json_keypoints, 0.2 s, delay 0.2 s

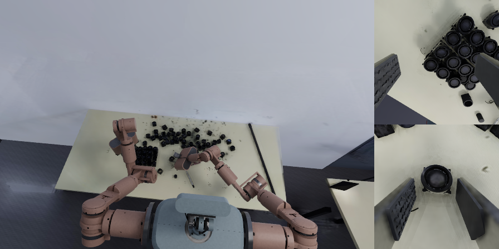R 453 154 26, 21 58 -79, 94 -35 0, 43. L 435 422 143, 3 2 -100, 68 -73 1, 82. Camera -89 40 1396, 51 3 -86, 9 -100 1
{"right": {"points": [426.9, 84.7, 120.3, 422.9, 165.0, 25.7, 482.2, 143.0, 25.7]}, "left": {"points": [431.2, 420.1, 262.9, 469.6, 385.2, 143.3, 400.0, 459.7, 142.7]}}

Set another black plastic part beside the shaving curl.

{"right": {"points": [427.8, 13.7, 159.3, 424.0, 94.4, 64.8, 484.3, 71.6, 65.0]}, "left": {"points": [431.3, 420.2, 262.9, 469.6, 385.1, 143.3, 400.1, 459.7, 142.6]}}
